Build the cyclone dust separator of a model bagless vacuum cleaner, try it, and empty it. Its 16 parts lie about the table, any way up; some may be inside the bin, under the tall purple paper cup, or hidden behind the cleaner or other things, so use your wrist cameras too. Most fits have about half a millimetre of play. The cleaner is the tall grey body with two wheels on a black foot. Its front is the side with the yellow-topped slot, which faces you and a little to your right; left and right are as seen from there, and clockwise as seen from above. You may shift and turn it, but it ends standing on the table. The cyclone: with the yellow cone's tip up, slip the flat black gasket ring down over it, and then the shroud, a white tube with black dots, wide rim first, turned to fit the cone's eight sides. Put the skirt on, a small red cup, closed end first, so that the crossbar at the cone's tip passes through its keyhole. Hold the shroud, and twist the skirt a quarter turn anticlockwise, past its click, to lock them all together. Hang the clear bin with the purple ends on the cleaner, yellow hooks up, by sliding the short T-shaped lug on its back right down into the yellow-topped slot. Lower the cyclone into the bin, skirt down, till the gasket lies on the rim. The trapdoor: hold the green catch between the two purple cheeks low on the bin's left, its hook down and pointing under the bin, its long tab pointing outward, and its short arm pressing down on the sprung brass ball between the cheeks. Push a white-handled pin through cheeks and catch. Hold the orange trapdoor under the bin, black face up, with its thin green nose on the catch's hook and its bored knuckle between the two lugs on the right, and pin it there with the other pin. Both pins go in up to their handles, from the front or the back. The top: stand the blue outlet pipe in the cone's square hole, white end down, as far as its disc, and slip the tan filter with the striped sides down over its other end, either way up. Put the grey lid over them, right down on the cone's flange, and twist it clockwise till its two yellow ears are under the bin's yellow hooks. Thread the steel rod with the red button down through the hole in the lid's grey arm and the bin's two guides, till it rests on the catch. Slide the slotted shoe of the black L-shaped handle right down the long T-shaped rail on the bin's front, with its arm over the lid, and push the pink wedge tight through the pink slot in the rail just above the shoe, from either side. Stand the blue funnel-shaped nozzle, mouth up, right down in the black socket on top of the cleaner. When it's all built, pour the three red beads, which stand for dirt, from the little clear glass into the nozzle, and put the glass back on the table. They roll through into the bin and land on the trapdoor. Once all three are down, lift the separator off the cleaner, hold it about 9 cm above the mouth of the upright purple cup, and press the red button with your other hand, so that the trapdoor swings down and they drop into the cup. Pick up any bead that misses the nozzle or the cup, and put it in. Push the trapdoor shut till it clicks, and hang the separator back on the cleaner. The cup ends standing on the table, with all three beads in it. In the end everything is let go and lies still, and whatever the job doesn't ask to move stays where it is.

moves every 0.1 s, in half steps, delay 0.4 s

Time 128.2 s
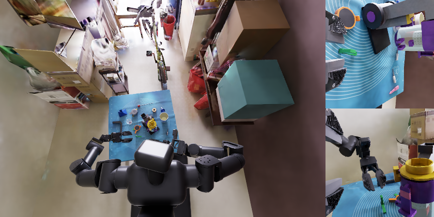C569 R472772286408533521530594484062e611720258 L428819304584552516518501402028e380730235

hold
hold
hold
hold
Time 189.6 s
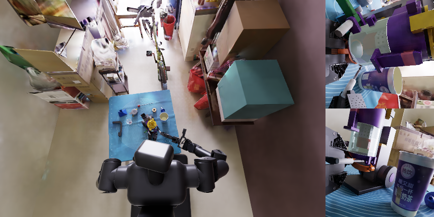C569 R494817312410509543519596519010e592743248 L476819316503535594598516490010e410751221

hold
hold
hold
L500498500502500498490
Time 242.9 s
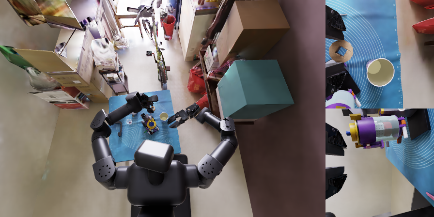C569 R512772317417528451547485413020e598709287 L477786360535594501504500400040e406708296

R529510490483514509500 L502442457500526498490
R517510491488508504500 L499462478502516500490
R515508494489510506500 L498466476502516502490
R519504495483514511500 L498458458500524502490
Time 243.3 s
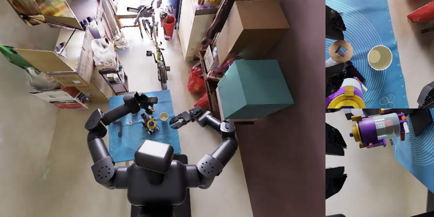C569 R516772317412517456540479411020e600711285 L477777353534594496490500401040e401704296

R525510490481514509500 L500450458502526500490
R523508493481518509500 L497454454502528500490
R523506493477520509500 L498456448502532500490
R517506489483514507500 L498466462502524502490
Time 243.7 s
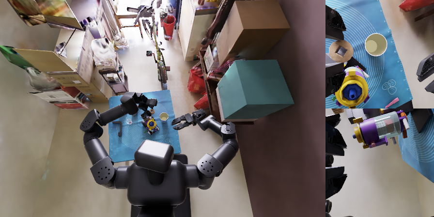C569 R520773316408508462534472410020e602714281 L477768346534594491476500403040e396700294

R516506487481514509500 L496476462502526502490
R523502493475522512500 L497480450500534500490e488500490
R526508486472524512500 L497494450500538500490e491508491
R524506486472524512500 L500510458502538500490
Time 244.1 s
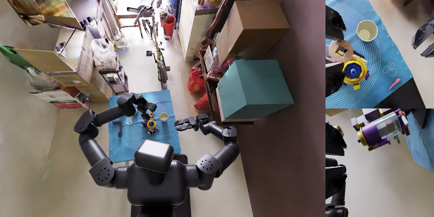C569 R524774315404497474525462411020e604716276 L477759336532594485457500410040e392695292

R518506487469522511500 L499530468500536500490
R519506489469522509500 L496544474500532502490
R517504489471522510500 L496542486498520502490
R516504487471524510500 L499534492498514500490
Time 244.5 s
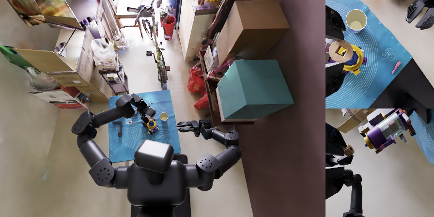C569 R529773314401485491515449415020e607717270 L476756327527594479436501423040e390695291

R514504488469524509500 L499528496500510500490
R516504485469522509500 L499526496500510500490
R512502486469522509500 L500524498500508500490
R508502489469522507500 L500524500500506502490
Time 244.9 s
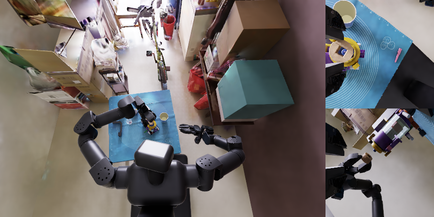C569 R533774313403478512506433426020e611716263 L476763322523594474423501437040e391697291

R508500489469522509500 L500516498
R508500489469522509500 L500508498
R508502487467520507500
R508502487469520507500 Le501488504
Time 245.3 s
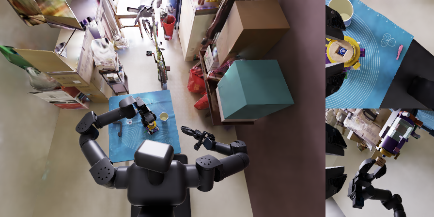C569 R537774312409478534498419442020e615713257 L476768322521594473419501441040e392699291

R504500489469520507500 Le501486504
R502500490467520507500
R502498490467520507500
R500498488467520507500
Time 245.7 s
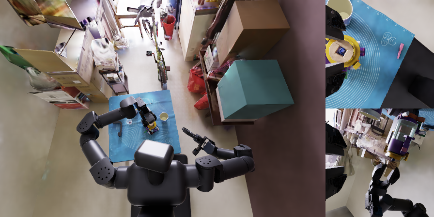C569 R540774312417483553495408462020e619708252 L476769322520594473418501442040e392700291

R500498488467520507500
R502498490467520507500
R502498490467518507500
R499498490467518507500
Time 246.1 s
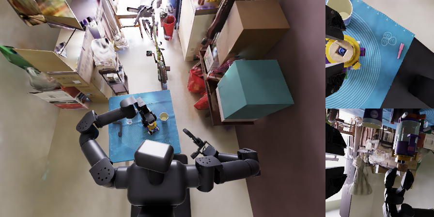C569 R541774311427494568495401485020e622702247 L476769322520594473418501442040e392698292

R499496490467518507500
R499496490467516507500
R499496494466516505500
R497492496469518507500
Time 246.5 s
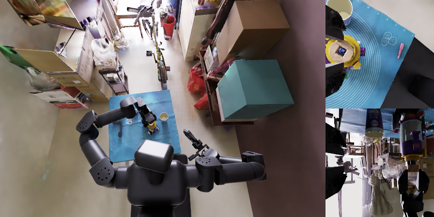C569 R543774310438509578499401510020e624696243 L476769322520594473418501442040e392698292

R495490497469516507500
R495492497467514507500
R496490501482508505500
R494490501
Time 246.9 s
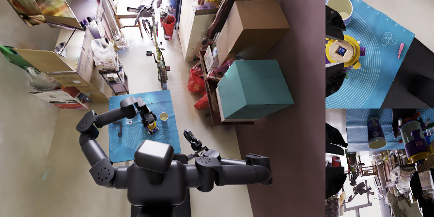C569 R544774309448527581505406535020e626689240 L476769322520594473418501442040e392698292

hold
hold
hold
R500502498486508502500
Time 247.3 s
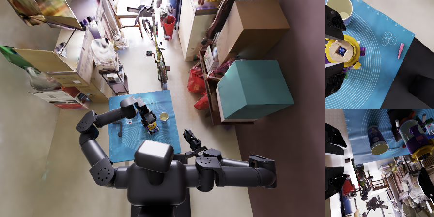C569 R543773308453539579512414550020e626683237 L476769322520594473418501442040e392698292

R499500496470514504500
R494490499469514507500
R494486501471514508500
R494488501469514509500
R494488503469514507500
R491486505469512509500
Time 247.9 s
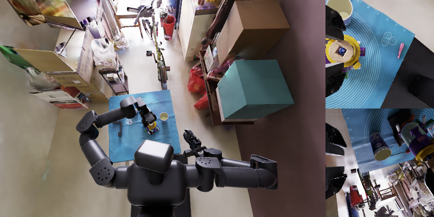C569 R544775307458550576518423561020e626681236 L476769322520594473418501442040e392698292

R488484504471512508500
R493484507471512508500
R489486506471510508500
R492486511473512508500
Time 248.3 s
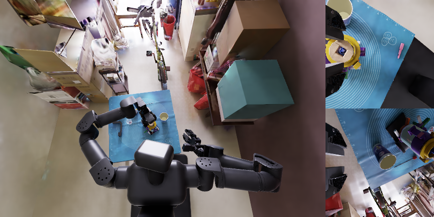C569 R543774305463567565529443576020e626678234 L476769322520594473418501442040e392698292

R492486511471512508500
R492488513471512510500
R490486516471512510500
R492490511469512511500
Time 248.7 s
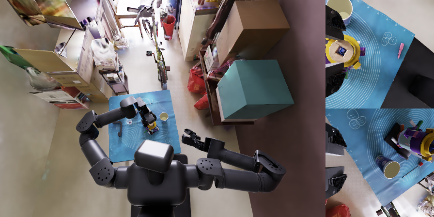C569 R542773304463579549541466585020e626678236 L476769322520594473418501442040e392698292

R490488514471512510500
R492492511471512510500 Le501490504
R490492512469512511500 Le501488504
R487492510468514513500
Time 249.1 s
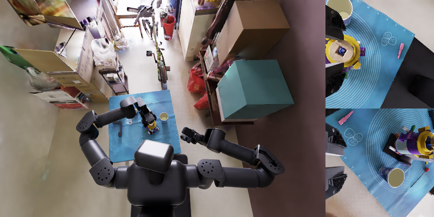C569 R539772303460586531550492586020e626681243 L476769322520594473418501442040e392698292

R483490511470514515500
R481492509470514513500
R481492507468512513500
R481492509470512515500
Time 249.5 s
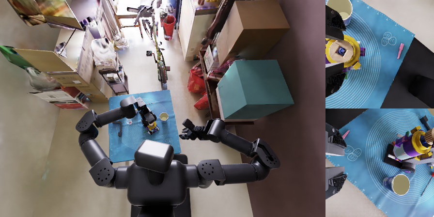C569 R536770302455588514557517581020e624684251 L476769322520594473418501442040e392697292

R481492509468514515500
R479494505468514515500
R475494506468514517500
R472494504468514517500
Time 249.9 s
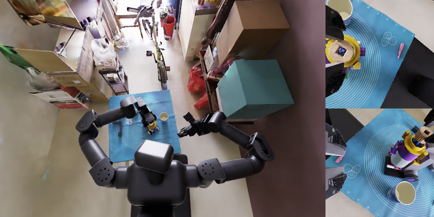C569 R531768302446584497560541568020e622687259 L476769322520594473418501442040e392697292

R472496502468514517500
R472494500468514517500
R472496500468514517500
R468496503468514517500e483534519
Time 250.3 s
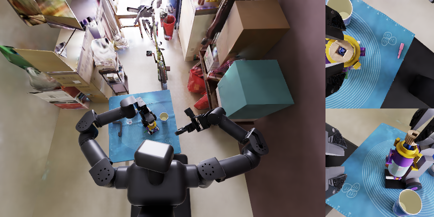C569 R525766303435574484559563551020e619690265 L476769322520594473418501442040e392697292

R466496501468514517500e482536517
R462494504470516519500
R462492504471516521500
R460494502469516521500
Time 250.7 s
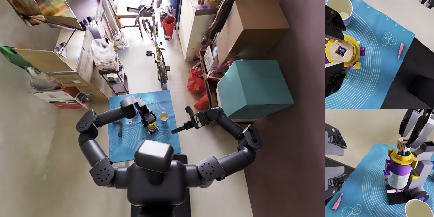C569 R519764302424560476554579529020e616694270 L476769322520594473418501442040e392697292

R460494502468516519500
R458494504470516519500
R458494504470516519500
R454494503471516521500
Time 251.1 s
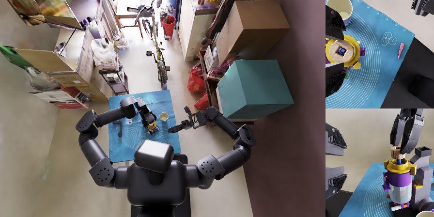C569 R510761303414542473543590505020e613700273 L476769322520594473418501442040e392697292

R450494501473518520500
R446492502473518520500
R445490500473516520500
R445490498473516522500
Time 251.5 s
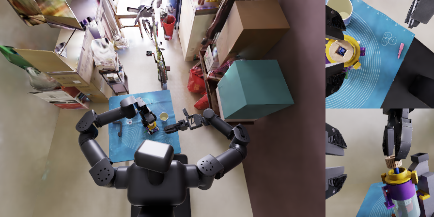C569 R501758304406523476528594481020e610706275 L476769322520594473418501442040e392697292

R447492500473518522500
R450498477482510513500
R458502462492502503500
R466498461496500503500
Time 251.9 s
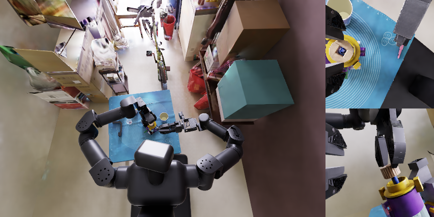C569 R490754305401504486510591460020e607712275 L476769322520594473418501442040e392697292

R475498469
R480500473
R483500478
R487502482
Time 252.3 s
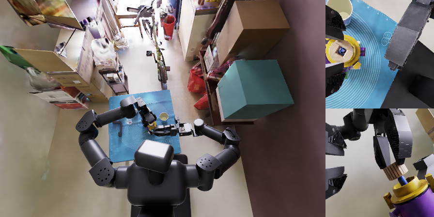C569 R481754301400496493500587451020e605717273 L476769322520594473418501442040e392697292

R489504483
R490504487
R490502487
R492502489
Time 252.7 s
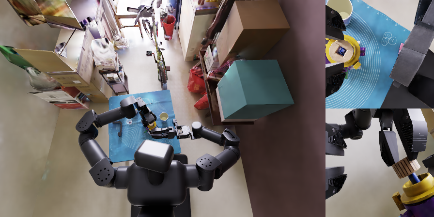C569 R478753297400495493499587451020e605719272 L476769322520594473418501442040e392697292

R492502487
R492504489
R495504491
R497502494
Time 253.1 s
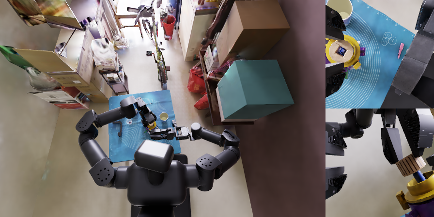C569 R476753295400495493499587450020e605719271 L476769322520594473418501442040e392697292

R497502496
hold
hold
hold
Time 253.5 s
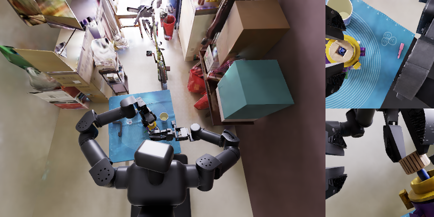C569 R475753294400495493499587450020e605719271 L476769322520594473418501442040e392697292

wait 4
L500502500
L500504500500500498490
L500506500
L498508500
L498510500
L498510500
L498506498
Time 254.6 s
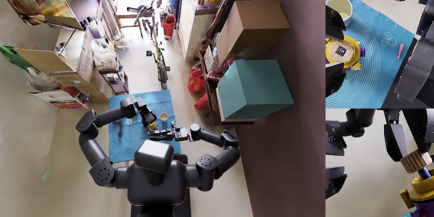C569 R475753293400495493499587450020e605720271 L476770322521594473418502443040e392697292

hold
hold
hold
hold
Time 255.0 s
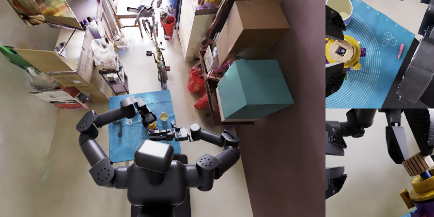C569 R475753293400495493499587450020e605720271 L476771322521594473418502442040e392697292

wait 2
L500506500
L500510500
L500512500
L500512500
L500512500
L502512500
L502508500
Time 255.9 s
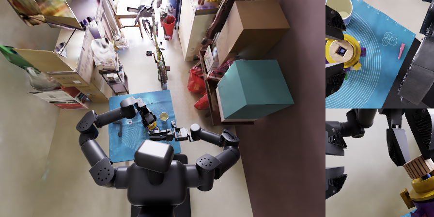C569 R475753293400495493499587450020e605720271 L476772322521594473418502442040e392698292

L500508500
L500510500
L502508500
L502506500
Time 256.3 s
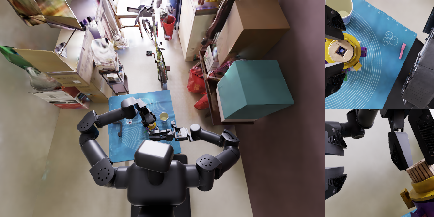C569 R475753293400495493499587450020e605720271 L476774322521594473418502442040e393699292

L502508500
L500506500
hold
hold
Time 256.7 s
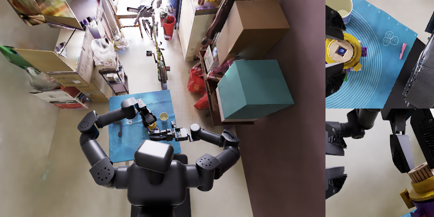C569 R475753293400495493499587450020e605720271 L476776322521594473418502442040e393699292

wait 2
L500502500500500498514
L500502500500500498514
L500502500500500500512
L500498502500500500506
hold
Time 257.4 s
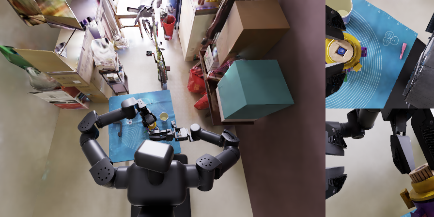C569 R475753293400495493499587450020e605720271 L476776322521594473418502443040e393699292

hold
hold
hold
hold
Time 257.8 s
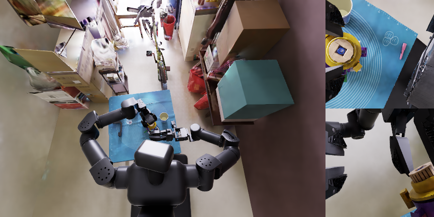C569 R475753293400495493499587450020e605720271 L476777322522594473418502442052e393700292

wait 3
L497484505
L493468509
L488452516
L487446518
L489440518506512499500
L488438514512522498500
L479444521516530498500
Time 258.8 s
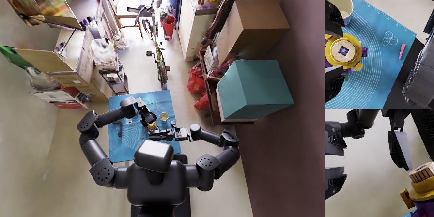C569 R475753293400495493499587450020e605720271 L475773323522594472418502443052e393698292

L470450527518534497500
L461470534518532499505
L455486539518532499505
L447508540516532498511
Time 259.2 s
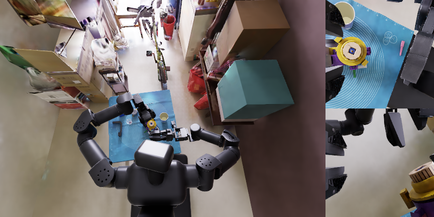C569 R475753293400495493499587450020e605720271 L472761326519595474412505453052e391693292

L442522543516532498509
L464518528508518499507
L469524523508516499510
L462536530512524498508e507502505
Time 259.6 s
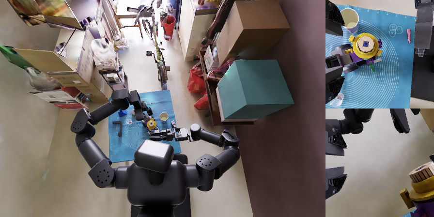C569 R475753293400495493499587450020e605720271 L465756332515597482403511478056e390691292

L458538529508520501506e509502507
L458538529508520501510
L458544531510522499508
L456550529510520501506
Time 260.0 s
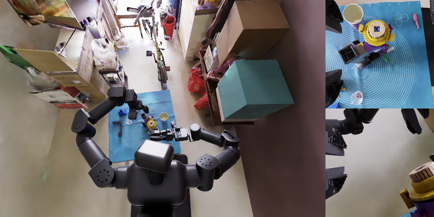C569 R475753293400495493499587450020e605720271 L457760339514598488401514497067e391691292

L460550528510522501507
L460552530510522499505
L460552530510520499500
L476532518506512499500
